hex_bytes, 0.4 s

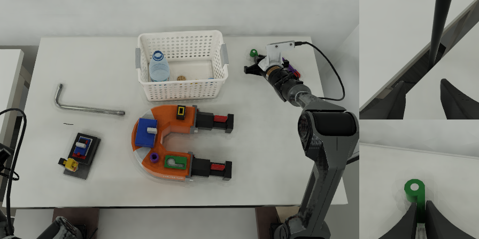R 279 825 569, -13 56 82, 99 0 16, 7. L -466 678 160, -49 74 45, 69 1 72, 35. Camera 856, 1 92 39, 100 -1 0

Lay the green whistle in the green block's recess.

8A477D4F97787D69FFFFF825BE568C4968CEC95969
